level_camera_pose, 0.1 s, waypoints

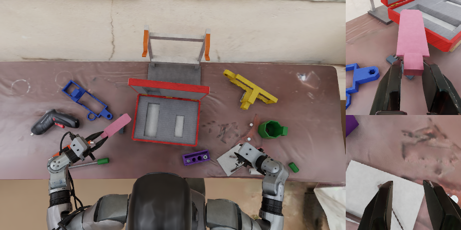R 281 800 1, -40 83 39, 60 -8 79, 31. L -243 749 52, 72 35 59, 63 1 -78, 20. Camera 860, 2 98 17, 100 -2 0
R570700250460583539560492579031 L439687263572535559563501422020

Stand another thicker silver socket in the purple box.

R580700253464580549575494566035 L439687263572535559563502422000
